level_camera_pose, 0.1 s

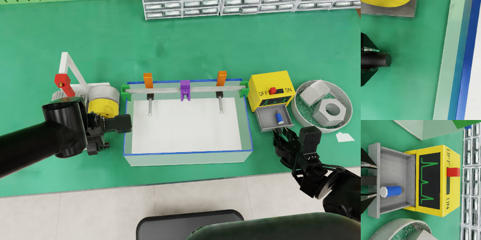R 346 839 336, -13 50 86, 99 0 16, 34. L -276 844 290, -3 100 4, 19 4 -98, 20. Camera 862, 0 91 42, 100 0 0
R586710334487550586599500516034 L431711323497600504519504402020

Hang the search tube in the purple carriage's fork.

R586710334487550585599500516034 L431706323497600504519505402000
